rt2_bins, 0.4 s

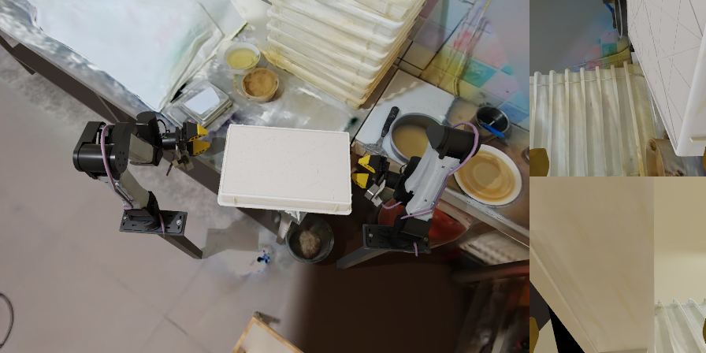R 227 -280 37, 30 95 -6, 12 2 99, 93. L 261 247 120, 18 -98 -7, 4 8 -100, 85. Camera -223 24 1003, 38 2 -92, 7 -100 1

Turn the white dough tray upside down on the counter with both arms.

0 130 126 155 128 128 127 1 129 128 139 128 129 127 0
